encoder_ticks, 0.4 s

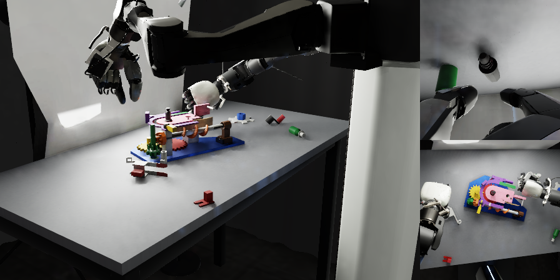R joints -30 -89 121 -82 55 -51, 610 -117 50, 64 0 -77, 5 100 5, 27, tips -12 -98 80, -12 -46 85, -23 -74 14, -41 -74 7, -58 -73 -5. L joints -11 -47 64 21 57 41, 441 280 208, -29 -27 -92, 95 2 -31, 29, tips 13 -99 78, 13 -45 78, 18 -72 14, 35 -73 4, 53 -71 -3. Camera -527 1046 492, 64 -71 -31, -74 -67 0
1703,1031,3421,1119,2672,1471,27,-12,-98,80,-12,-46,85,-23,-74,14,-41,-74,7,-58,-73,-5,1923,1516,2773,2290,2696,2517,29,13,-99,78,13,-45,78,18,-72,14,35,-73,4,53,-71,-3

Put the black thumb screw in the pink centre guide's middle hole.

1685,1003,3462,1134,2690,1456,33,-12,-97,79,-12,-46,85,-23,-74,14,-41,-74,7,-58,-73,-5,1923,1516,2773,2290,2696,2517,35,13,-99,78,13,-45,78,18,-72,14,35,-73,4,53,-71,-3
